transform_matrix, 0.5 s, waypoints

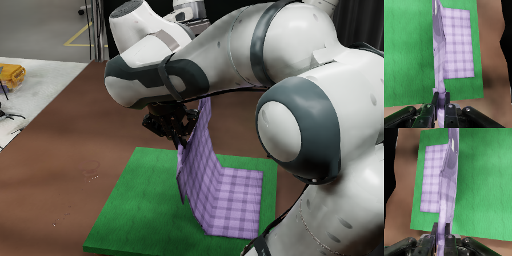R 252 -190 358, -25 26 -93, 97 7 -24, 12. L 246 167 358, -23 -26 -94, -97 3 23, 11. Camera 37 1113 923, 17 -86 -48, -98 -19 0
right matrix: -0.007 0.969 -0.247 0.252 0.962 0.074 0.262 -0.190 0.272 -0.236 -0.933 0.358; gripper: 0.012
left matrix: 0.030 -0.973 -0.227 0.246 -0.964 0.032 -0.262 0.167 0.262 0.227 -0.938 0.358; gripper: 0.011

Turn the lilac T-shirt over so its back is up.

right matrix: 0.092 0.839 -0.536 0.408 0.965 0.057 0.256 -0.185 0.245 -0.541 -0.805 0.240; gripper: 0.000
left matrix: 0.132 -0.841 -0.524 0.402 -0.961 0.020 -0.275 0.168 0.242 0.540 -0.806 0.240; gripper: 0.000
